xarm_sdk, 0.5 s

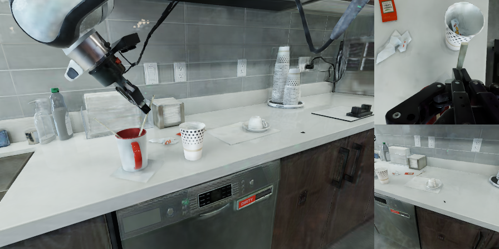R 588 300 186, 7 -60 -80, -99 -16 3, 5. Camera 41 398 310, 88 -36 -31, -39 -92 -4
arm.set_servo_cartesian([587.6, 300.4, 186.3, 177.9, -36.9, -79.3])
arm.set_gripper_position(52)

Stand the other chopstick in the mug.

arm.set_servo_cartesian([591.8, 303.5, 167.0, 179.8, -35.9, -80.8])
arm.set_gripper_position(27)
